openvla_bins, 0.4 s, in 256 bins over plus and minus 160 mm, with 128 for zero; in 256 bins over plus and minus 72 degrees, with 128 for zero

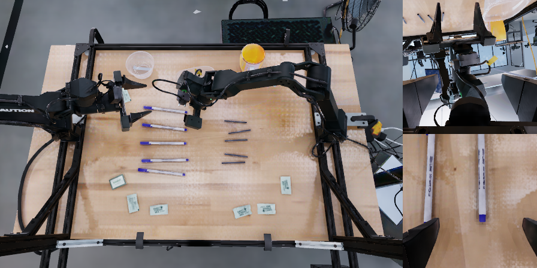R -48 -90 1005, -46 22 86, 13 -94 31, 80. L -175 -109 874, 93 -14 34, -21 -96 17, 80. Camera 972, -1 -31 -95

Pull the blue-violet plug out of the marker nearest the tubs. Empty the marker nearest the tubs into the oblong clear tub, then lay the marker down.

128 128 128 128 128 128 255 156 132 172 125 110 147 255
